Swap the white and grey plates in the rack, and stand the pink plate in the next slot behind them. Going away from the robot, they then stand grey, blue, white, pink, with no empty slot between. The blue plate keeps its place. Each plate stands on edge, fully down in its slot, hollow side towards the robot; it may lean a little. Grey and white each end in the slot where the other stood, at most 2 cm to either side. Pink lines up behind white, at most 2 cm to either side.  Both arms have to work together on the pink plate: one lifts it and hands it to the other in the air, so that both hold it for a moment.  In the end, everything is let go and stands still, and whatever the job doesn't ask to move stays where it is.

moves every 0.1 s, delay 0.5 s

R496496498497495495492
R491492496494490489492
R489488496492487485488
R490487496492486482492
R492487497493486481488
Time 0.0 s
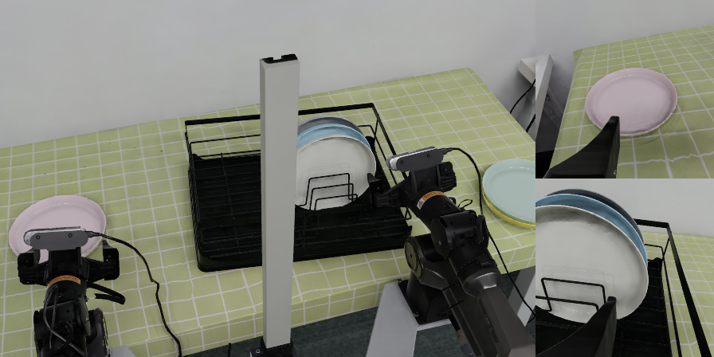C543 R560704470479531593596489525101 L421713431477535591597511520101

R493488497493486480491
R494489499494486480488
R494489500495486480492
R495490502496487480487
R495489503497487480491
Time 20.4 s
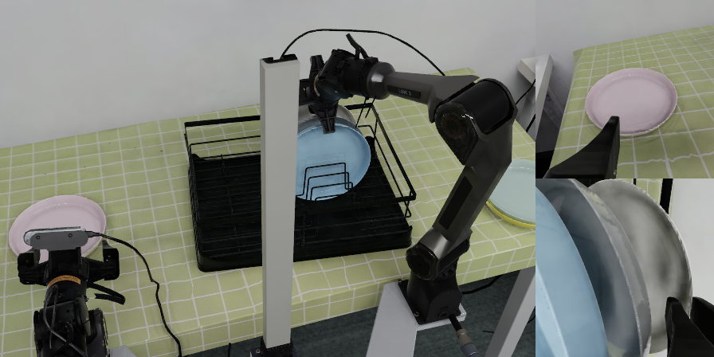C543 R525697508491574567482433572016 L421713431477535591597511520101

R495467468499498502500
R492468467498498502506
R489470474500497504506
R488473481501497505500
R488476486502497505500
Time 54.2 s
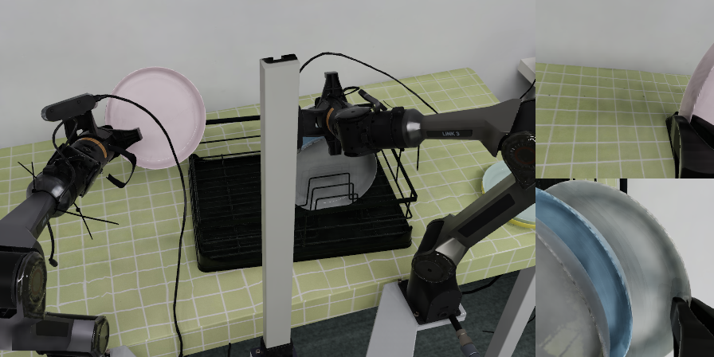C543 R526686494486542590491409541004 L434686472499545589595473515004

R500503500
hold
hold
hold
hold
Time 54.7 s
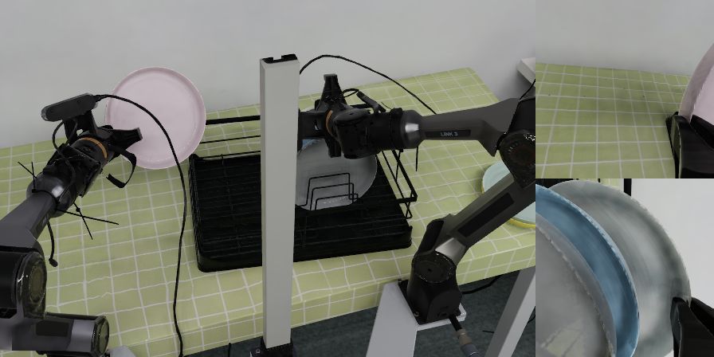C543 R526688494486542589490410541004 L434686472499545589595473515004

R500504500494500499500
R500508500488500498500
R499510500483500497500
R500512500480500497500
R499513500479500497500
R500513499479500497508
R500513498479500497500
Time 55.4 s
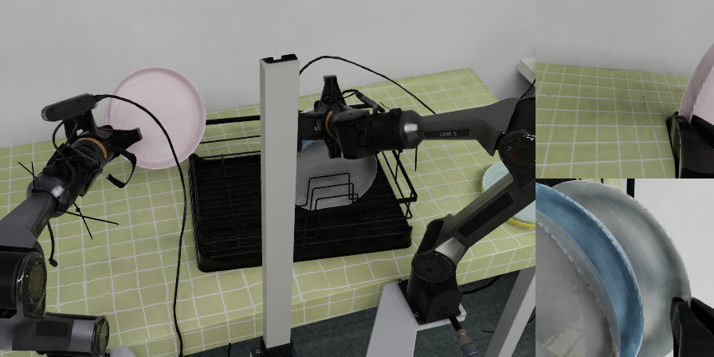C543 R526689494487548587489412547004 L434686472499545589595473515004

R500514498479500497500
R500510497485500498500
R501507497491501499500
R502506496495501499508
R502503497497501500500
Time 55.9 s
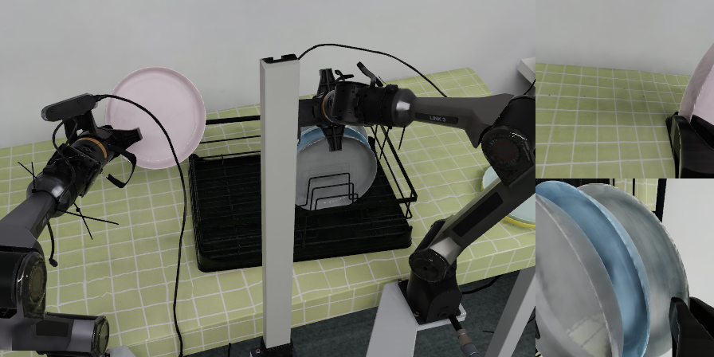C543 R526692494490567573485426566006 L434686472499545589595473515004

R502501498
R502501498
R503500499
hold
hold
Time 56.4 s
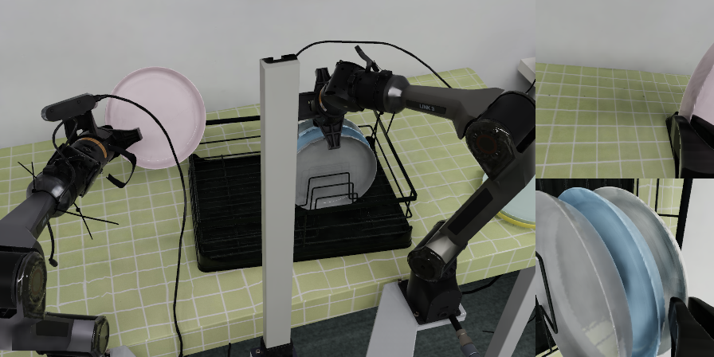C543 R526695494490575565484434573007 L434686472499545589595473515004

hold
hold
R501499500500501500514
R500499501500501500506
R499497501
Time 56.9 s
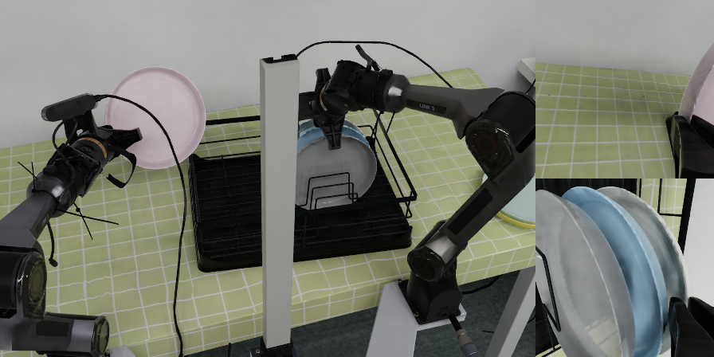C543 R526695494490576564484435574007 L434686472499545589595473515004

R499497499
R498490495
R499484490
R495474485500499503500
R490466482500499506500
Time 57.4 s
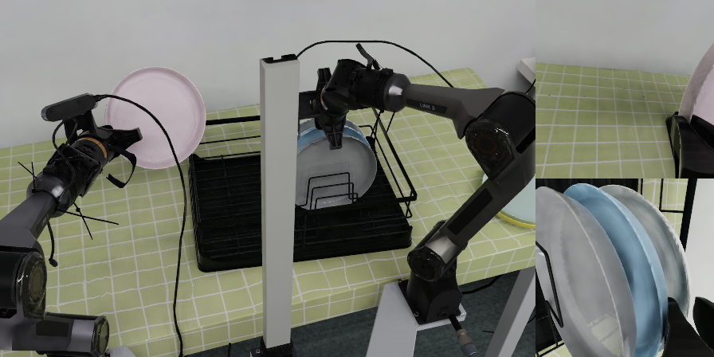C543 R527695493492577563485436576013 L434686472499545589595473515004

R479467491498500512500
R471471501496501517500
R464475509494501520500
R462479513493502520500
R460480514493502520500 L510500507
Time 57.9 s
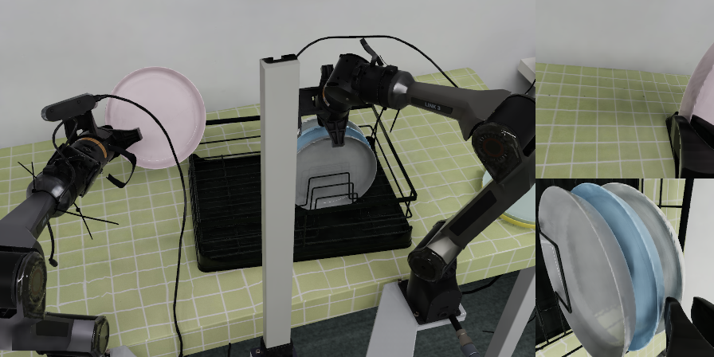C543 R526688489492578562488438577013 L434686472499545589595473515004

R460479515494502521500 L520500513
R460478516495503522500 L527501519
R460477516495503522500 L528503521
R471484512497502516500 L517504515
R474485511497502515505 L514505513
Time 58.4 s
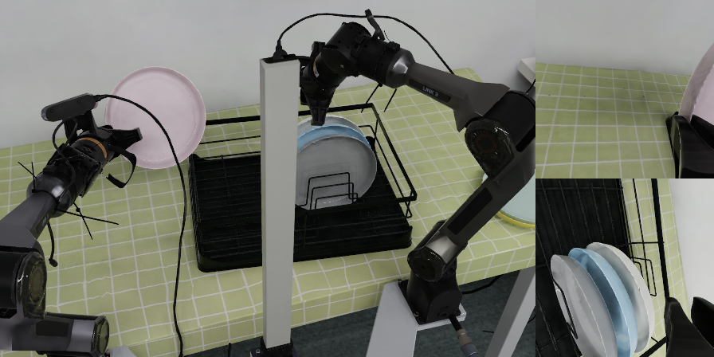C543 R515679491476580555506445583013 L435686472499545589595472515004

R476485512498503514505 L512505512
R475484513498503514500 L513505513
R481487510499502511500 L507505509499498502497
R484489509500502509500 L505505508499498503497
R485490509500502509500 L504505507499498503497
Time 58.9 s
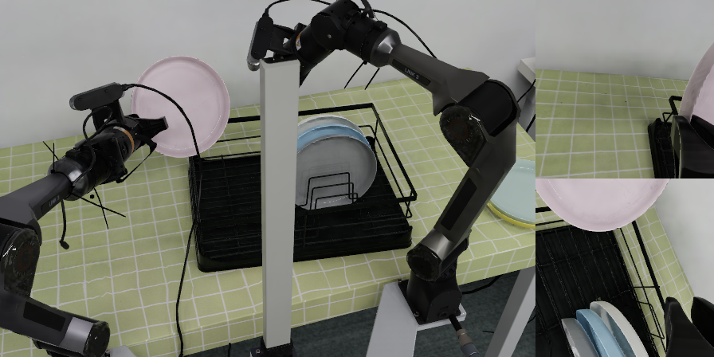C543 R503672494460578548521456587015 L446684479501544590595471513004

R485490510500502509500 L504505507499498503497
R486490510500502508500 L503505507499498503497
R487491509501502508500 L502505506499498502497
R488491509501502507500 L502504506499498502497
R488491509501502507500 L502504506499498503497
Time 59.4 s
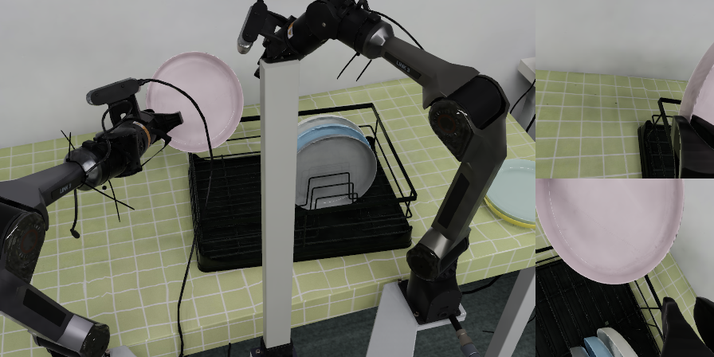C543 R496669497452575546528464589017 L452685482502544590595471512004

R489491508501502507500 L501505506499498503497
R492493507501502505500 L498505504499498503497
R494494507502501504500 L496505502499498503497
R496495507502501503500 L496504502499498503497
R496495506503501503500 L496504502499498503497
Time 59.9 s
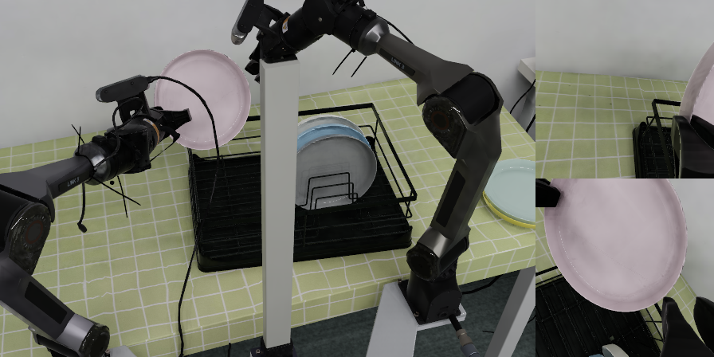C543 R492667498448573544532468589017 L455685484502544590595471512004

R496496506503501502500 L495504502499498503497
R496496506503501502500 L496504501
R497497504 L497502500
R498497503 L499501500
R499498501
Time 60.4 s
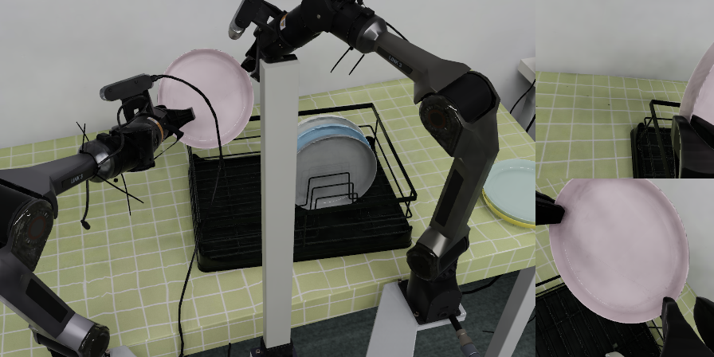C543 R491666499446572544534470589017 L456685485501544590595471513004

hold
hold
hold
hold
hold
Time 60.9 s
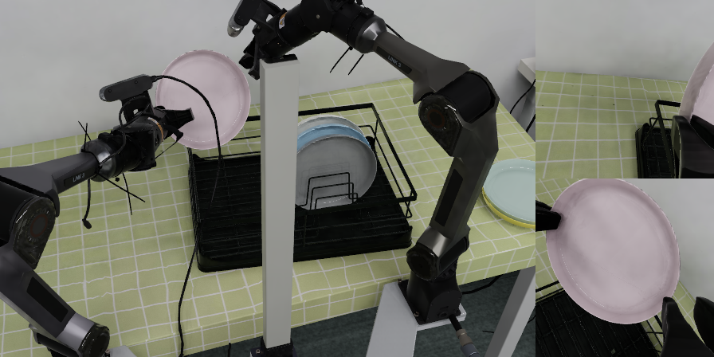C543 R490665500445570546535470589017 L455686485499545589595473515004

R494506506500499501500
R489511511
R489511511501498501500
R490511510
R491508508500497501500
R492508508
